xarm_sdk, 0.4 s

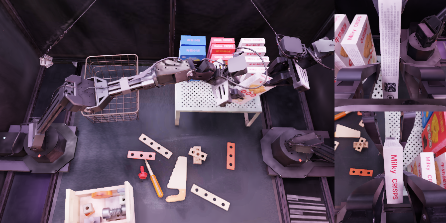R 132 -293 331, 0 65 -76, 100 1 0, 20. L 130 -233 269, 6 -85 -52, -100 -5 -2, 31. Camera -293 8 957, 44 0 -90, 2 -100 1
right.set_servo_cartesian([131.9, -293.5, 331.2, 179.7, -40.3, 90.9])
right.set_gripper_position(292)
left.set_servo_cartesian([130.1, -232.6, 268.6, -177.4, -58.9, -89.2])
left.set_gripper_position(459)

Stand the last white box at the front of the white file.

right.set_servo_cartesian([131.9, -293.5, 331.2, 179.8, -40.2, 90.8])
right.set_gripper_position(0)
left.set_servo_cartesian([129.9, -213.2, 278.2, -177.4, -59.0, -89.1])
left.set_gripper_position(587)
